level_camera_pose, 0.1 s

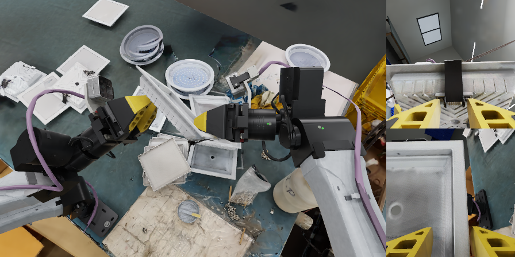R 17 389 207, -97 21 13, 24 89 38, 34. L -80 344 223, 82 -40 42, -25 -90 -37, 24. Camera 689, 0 89 45, 100 0 0
R504597302403521513524589538034 L480586306582460542475410463024

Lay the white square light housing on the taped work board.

R506598303403521515525589537035 L480586306581460542475410463000
